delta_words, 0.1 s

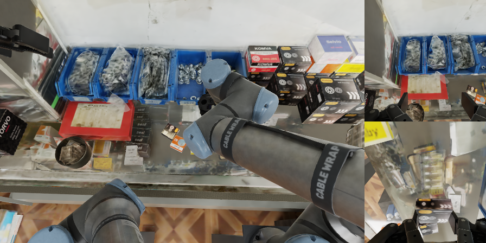R 205 662 352, 41 91 3, 19 -12 97, 51. L -321 302 329, 4 87 48, 100 -1 -7, 88. Camera 734, -1 88 48, 100 1 0

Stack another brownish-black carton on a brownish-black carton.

R right 101 down 1 near 16 tipnear 6 ccw 6 tipright 11 close 40
